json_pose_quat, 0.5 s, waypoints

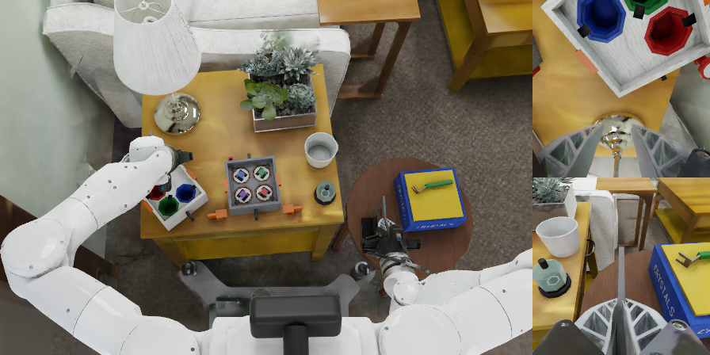R 327 -287 137, 82 -5 -58, -6 -100 0, 6. L 533 288 169, 42 3 -91, -8 100 0, 25. Camera -11 26 1423, 35 0 -94, -4 -100 -1
{"right": {"position": [0.327, -0.287, 0.137], "rotation": [0.012, 0.887, -0.027, 0.461], "gripper": 0.006}, "left": {"position": [0.533, 0.288, 0.169], "rotation": [0.215, -0.038, 0.976, 0.007], "gripper": 0.025}}

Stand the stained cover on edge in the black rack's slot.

{"right": {"position": [0.328, -0.286, 0.127], "rotation": [0.013, 0.887, -0.027, 0.461], "gripper": 0.000}, "left": {"gripper": 0.026}}
